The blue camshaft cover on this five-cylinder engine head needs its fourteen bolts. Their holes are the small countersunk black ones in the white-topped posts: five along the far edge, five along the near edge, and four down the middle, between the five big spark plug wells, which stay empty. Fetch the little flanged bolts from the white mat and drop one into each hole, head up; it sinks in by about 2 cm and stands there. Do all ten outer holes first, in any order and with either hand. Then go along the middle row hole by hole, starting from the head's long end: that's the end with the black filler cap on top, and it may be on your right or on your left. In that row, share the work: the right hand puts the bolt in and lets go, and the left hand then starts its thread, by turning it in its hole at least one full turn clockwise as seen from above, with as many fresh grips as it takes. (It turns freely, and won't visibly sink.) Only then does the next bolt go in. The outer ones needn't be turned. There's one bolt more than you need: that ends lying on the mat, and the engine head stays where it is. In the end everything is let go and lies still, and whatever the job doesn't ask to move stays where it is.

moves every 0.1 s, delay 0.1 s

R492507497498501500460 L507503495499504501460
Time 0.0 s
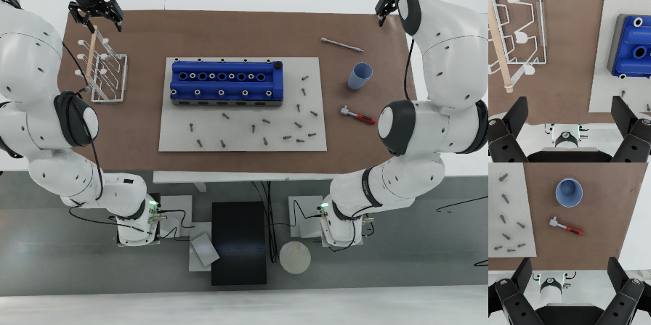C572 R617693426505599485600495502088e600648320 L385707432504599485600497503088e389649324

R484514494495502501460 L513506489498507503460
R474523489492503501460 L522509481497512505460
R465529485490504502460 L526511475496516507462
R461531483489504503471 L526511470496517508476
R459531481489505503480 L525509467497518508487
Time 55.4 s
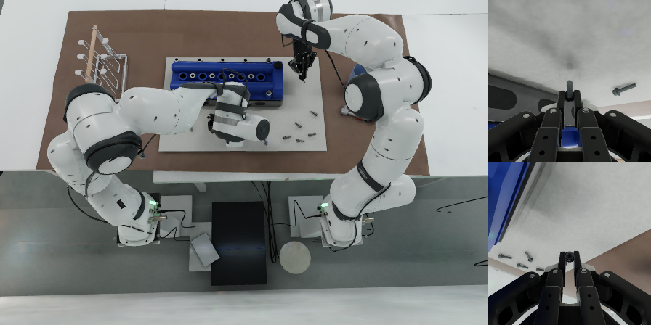C572 R559765427513588454580518557012e590666353 L462779390442567545437498422012e417655324

R474459499510485522490 L498507496499498496490
R471462501510485522490 L500505498499499496490
R468466502510485522490 L501503499499499497490
R466469504509485522490 L501502499499499497490
R465472505509485521490 L502502500499499497490
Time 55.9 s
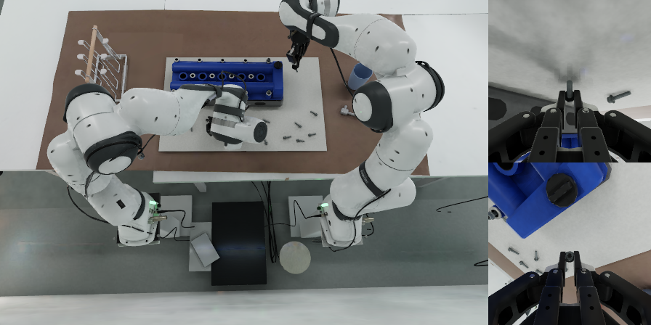C572 R548752431499594467560527576012e591659344 L461781388442568545437498422012e417655324

R463474506509485521490 L502502500499499497490
R461476508510485522490 L502502500499499497490
R460477509510485522490 L501501500499499497490
R459480510510485522490
R459482510510485522490 L499500498
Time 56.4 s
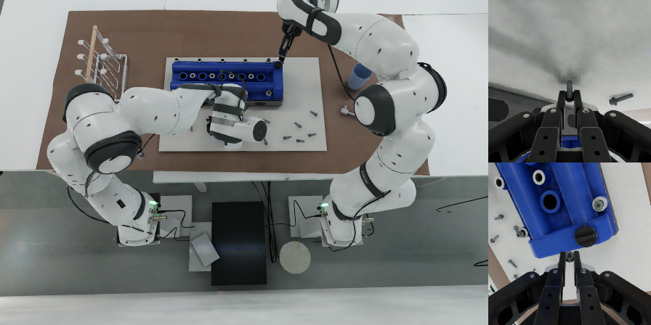C572 R534745435482595476534529589012e591658342 L461782389443569544438499422012e417655324

R458485511510485522490 L499499497
R457489513509485522490 L499498496
R457496514509485522490 L499498497
R456500515509485522490 L499497498
R456504517509485522490 L499497499
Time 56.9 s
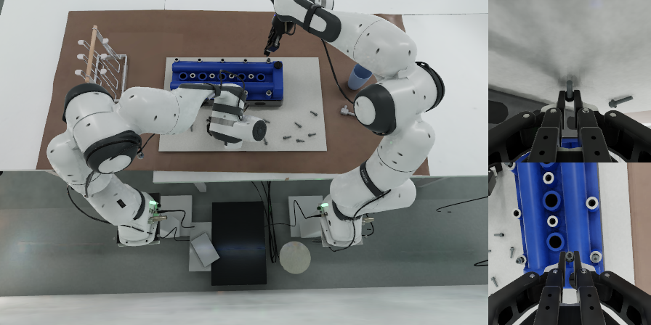C572 R519743440464592482507522597012e591659344 L462782389443570544438499422012e416655324

R458506517508486522490 L499498499
R469502514505490517490
R473503513505491517490
R476502513505492516490
R479500512505493515490
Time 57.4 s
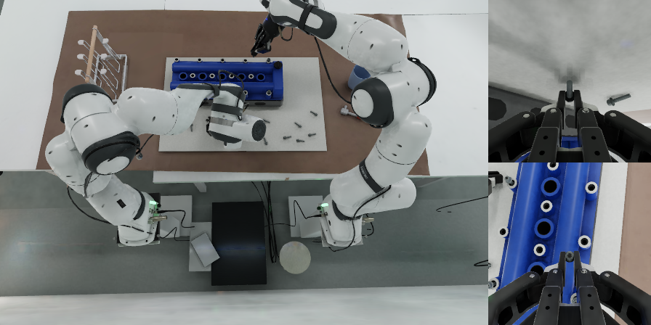C572 R507748444450585482487513598012e591663350 L461781388443570544438499421012e416654324

R482501510504493514490
R485500509504494513490
R487500508504495513490
R490497508503497511490
R492496507502498509490
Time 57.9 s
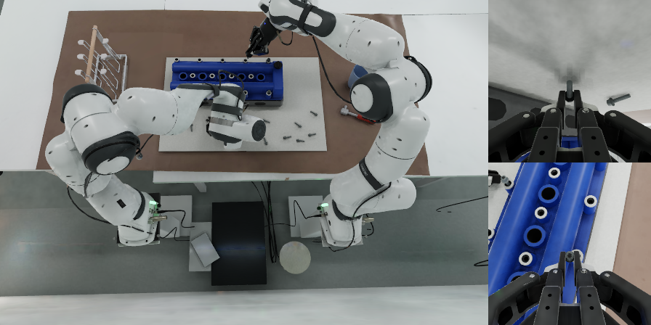C572 R502753445443580481475505597012e592666354 L461781388443570544438499421012e416654324

R493496506502499509490
R493495505502499508490
R493495505501500507490 L501502500
R495495504500501506490 L501503500
R495494504500502506490 L500504500
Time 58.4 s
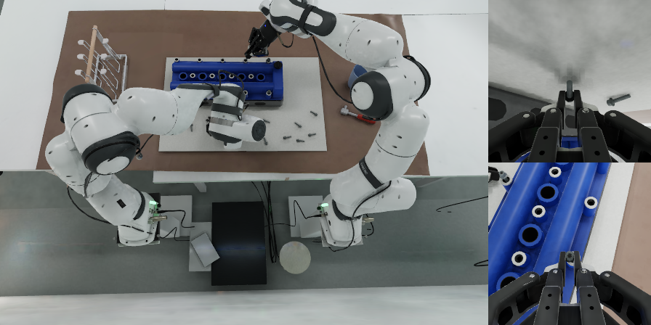C572 R501756446441578480471502596012e592668356 L461781388443570544438499421012e416654324

R495492505500502506490 L500505500
R495491505500502505490 L500505501
R496490504500502505490 L501504501
R496490504500502505490 L501504501
R496490504500502505490 L501504501
R496490504500502505490 L501504501
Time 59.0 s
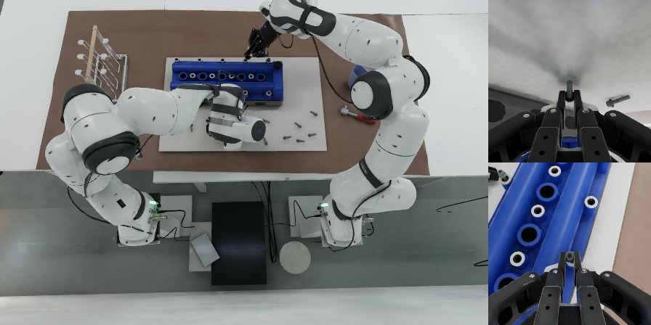C572 R501756446440577480471502596012e593668357 L461782388444570543438499421012e416654324

R497491504500502504490 L501503501
R499494503 L501503502
R499496501 L501503502
R499498500 L501503502
L501502502
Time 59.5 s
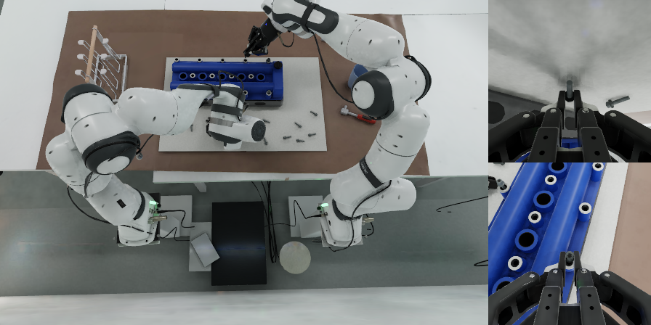C572 R500754447436575481473501596012e593668356 L461782388443570543438499421012e416654324

L501501502
L502500503
L502499503
L502499503
L502499502
hold
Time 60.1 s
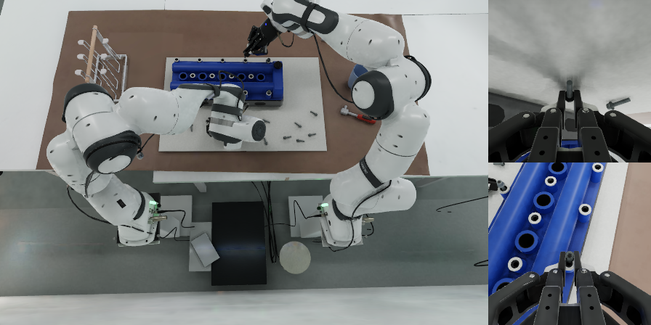C572 R500754447436575481473501596012e593668356 L461783388443570543438498421012e416655324

hold
hold
hold
R501505499 L499499501501500501515
R501509499 L499499500501500501515
R501509499 L499498500501500500515
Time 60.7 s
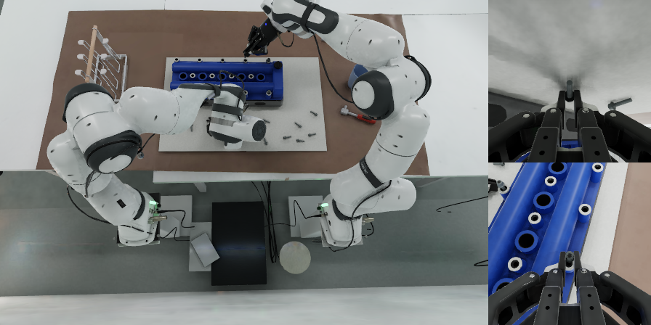C572 R500754447436575481473501596012e593668356 L461783388444570543438498422012e417655324

R501509499 L499497500501500500507
R501509498 L499491499
R501509498 L499484499
R501509498 L499484499498500498506
R501509498 L498485498495500495506
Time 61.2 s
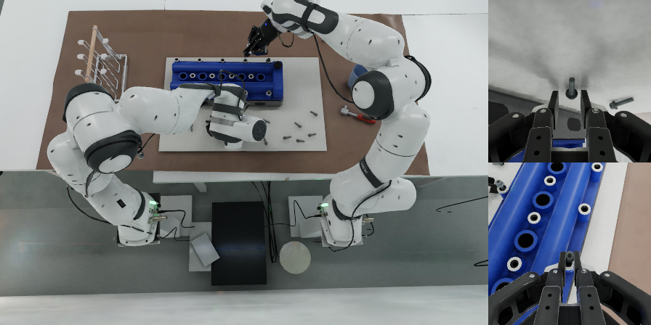C572 R500754447436575482473501596012e593668356 L462783389444570544438499422027e417655324

R500508499 L497486496491500490506
R500505499 L496487495486500484500
R499502500 L493487495483500481500
L490486494483500479500
L489486493484501479500
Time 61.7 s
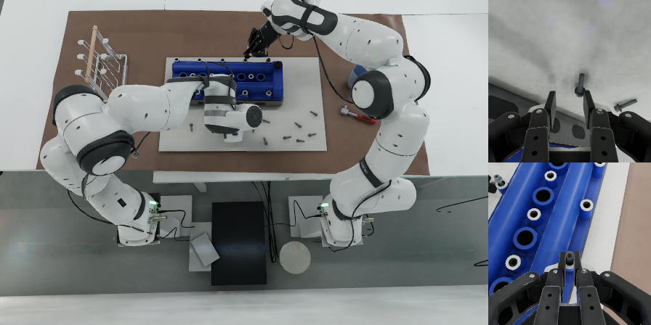C572 R500757447436575481473501596012e593669357 L465781390452580536439499421033e413653322

L490487491484501479500
L492488490485501479500
L493488490485501478500
L494489491486501478500
L494488492486502478500
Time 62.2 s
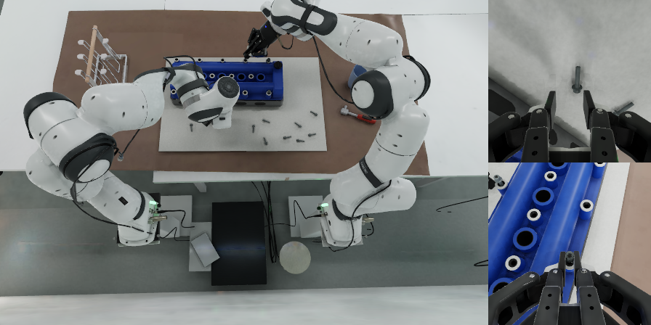C572 R500757447436575481473501596012e593669357 L464779389473595517439497421033e403649317

L494488493486501478500
L495488493487501478500
L496488494487501478500
L497487494488501478500
L499485492488501478500
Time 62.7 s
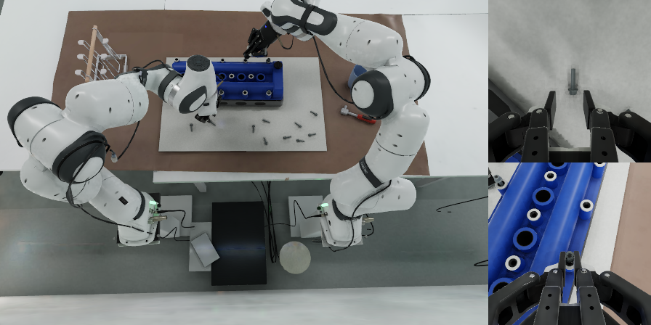C572 R500757447436575481473501596012e593669357 L464778388498600496439495421033e398648315

L500482489488501479500
L501490487489501481500
L502497488491501482500
L503502490493501485500
L502506491494501488500
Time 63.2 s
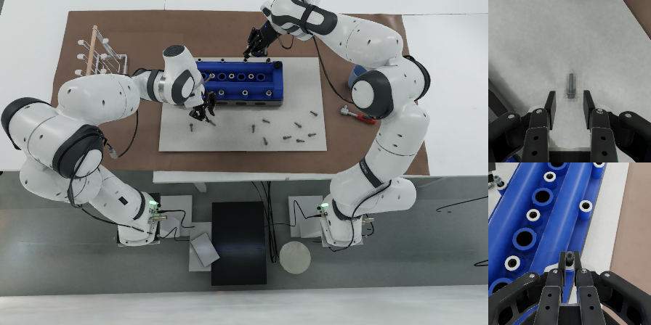C572 R500756447436575482473501596012e593669357 L463777387521596480439497421033e396648316

L503506493496501492500
L504505495498501494500
L504503496499501495500
L505500497500501495500
L504499498500501495500
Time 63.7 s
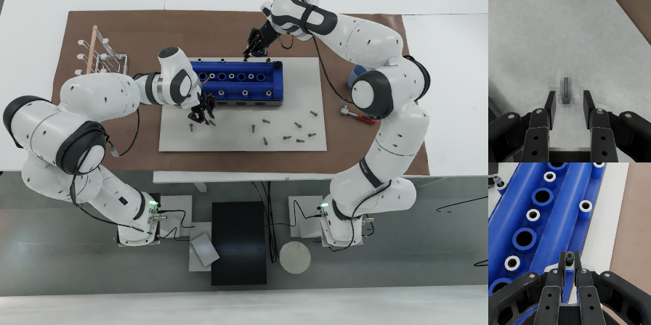C572 R500756447436575482473501596012e593669357 L463780386526594476438497421033e397648318

L504498498500501495500
L503498499500501496500
L503499499500500496500
L503502499500500496500
L503505499500500496500
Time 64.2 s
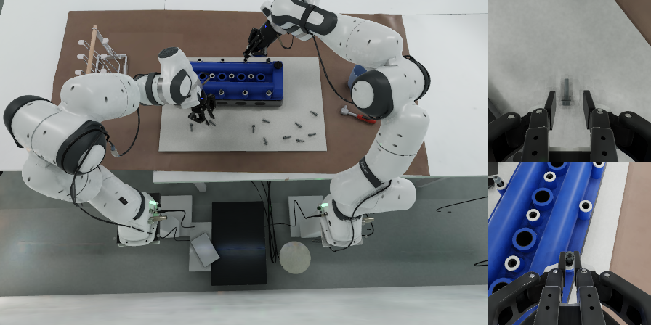C572 R500756447436575482473501596012e593669357 L464780386527593475438497421033e397648318

L501508499
L501509499
R501502499 L500508500502500499491
R501505499 L501506501502500499491
R501507499 L501505501502500499492
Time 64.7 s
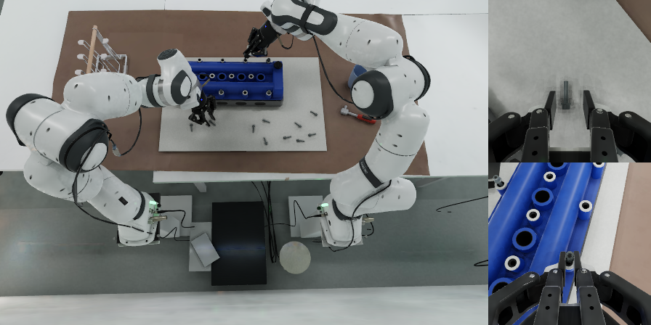C572 R500756447436575482473501596012e593669357 L464782385528593475438497422028e398649319

R500510499 L501504501
R499511499 L500504501
R499513498 L500504500
R499513498 L500504500
R499513499 L501504500
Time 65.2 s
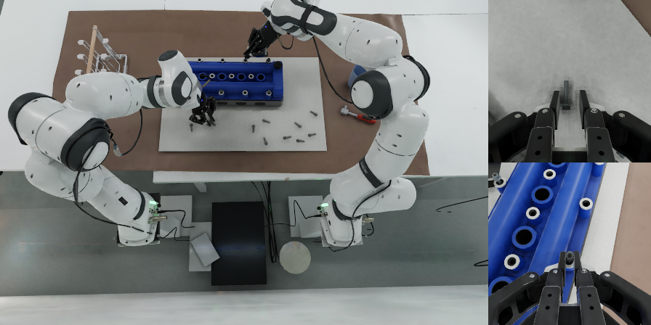C572 R500757447437575481473501596012e593669357 L464783385528593475438498422024e398649320

R499511500 L501503501
R499510500 L501502501
R498509501
R498508501
R498508501
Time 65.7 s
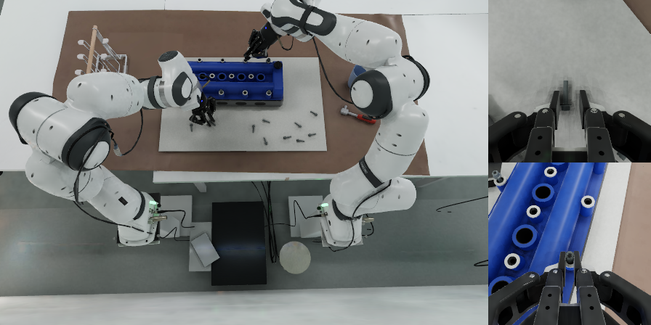C572 R501759447437575481473502596012e593669357 L464784385528593475438498422024e399649320

R498506501
R499503500
hold
R499498500
R499497500
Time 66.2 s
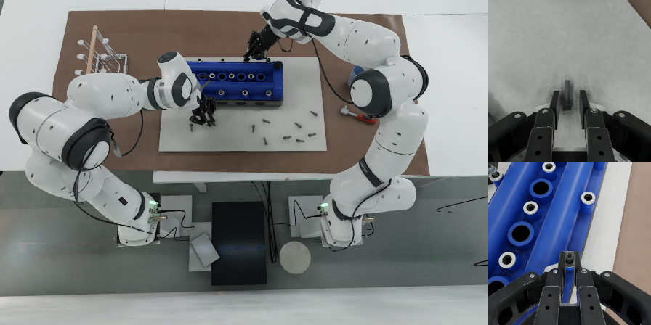C572 R500761447436575481473501596012e593670358 L464785386529593476438499422024e399649320

R500497500
R500497500
R500497500
R500497500
R500497500
R500498500
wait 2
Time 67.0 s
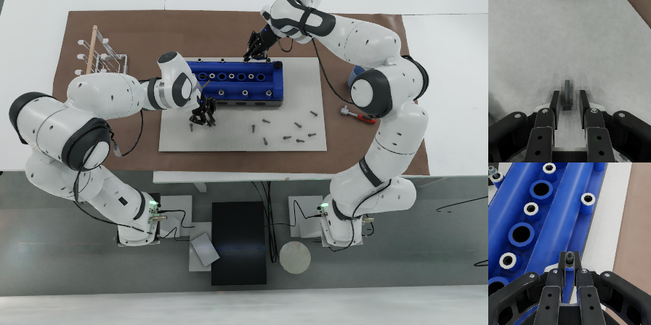C572 R500761447436575481473501596012e593670358 L464785386529593476438499422024e399649320

R500499500501500500515 L500499499500500500475
R500499500501500500515 L500499499500500500475
R500499500501500500515 L500499499500500500476
R501500499500499499507 L500499499500500500488
R504501498 L499499500500500500488
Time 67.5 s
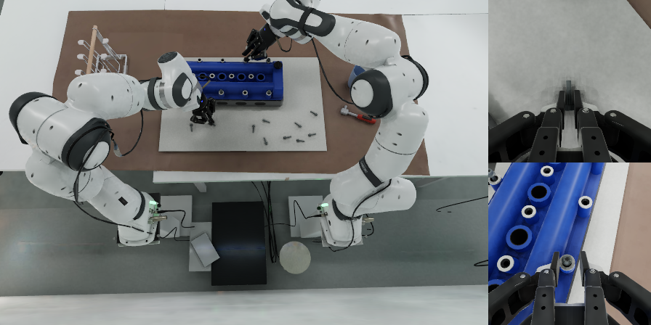C572 R499760447436575482473500596027e593670358 L464785385529593476438499422012e399649320

R504503498 L499499500500500500488
R504503498
R504503498
R504503498
R503502498
R501501499
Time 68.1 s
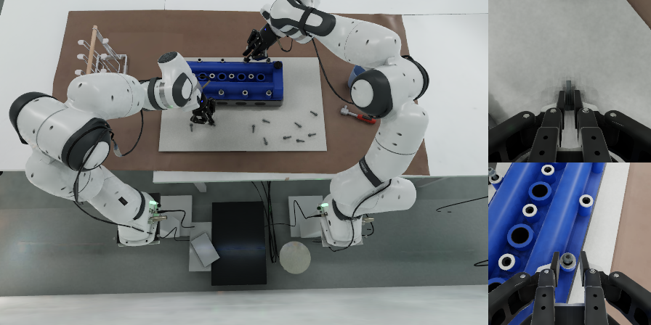C572 R500760447436575482473500596027e593670358 L464785385529593476438499422012e399649320

R500500499
R500498500
R504490497500503498507 L499498500
R508482495500505497507 L499497500
R520478486499509495506 L499493500502501502490
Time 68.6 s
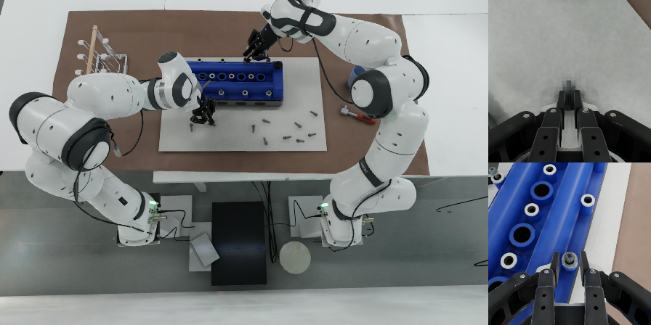C572 R500759447436575482473500596030e593669357 L464784385529593476438499422012e399649320

R530477478498513493500 L499489500503501504490
R534479474497514493500 L498488499504501505490
R538484470498516493500 L496482500507501509490
R540489469498517493500 L494477500510501512490
R538493471498517494500 L494475501511501513490
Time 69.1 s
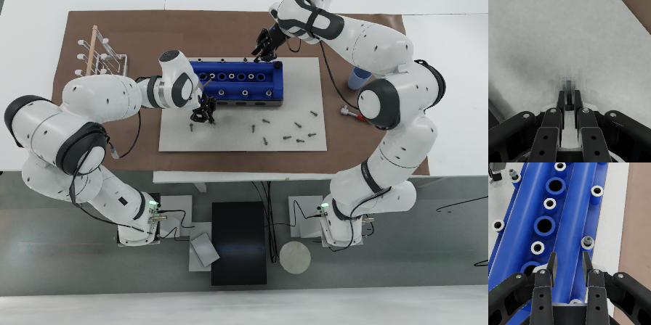C572 R510752440440579487483503598034e594659345 L464780386525595480436500423012e397648317

R538496471499517493500 L494473502513501513490
R539498471499517493500 L491473503513501513490
R536498473499517494500 L490475504513501512490
R537499472499517494500 L487475505513501513490
R537500472499517493500 L484475506513501513490
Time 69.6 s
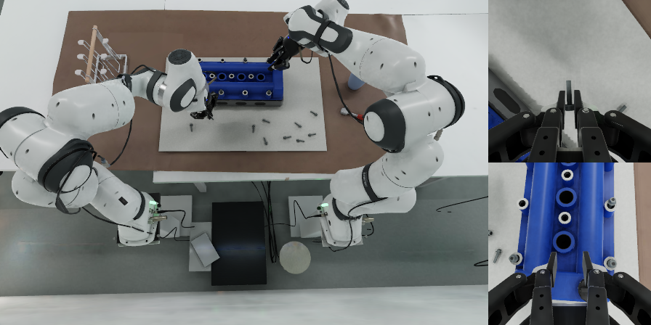C572 R525751430446584494498506600034e593651328 L463770387511599495433503426012e392647308

R535500473500517494500 L484477506511501513490
R535502473500517494500 L482476508512501514490
R536503472500517494500 L481476510512501514490
R535503474500516494500 L482477510512500514490
R536505474500517493500 L481477512512500514490
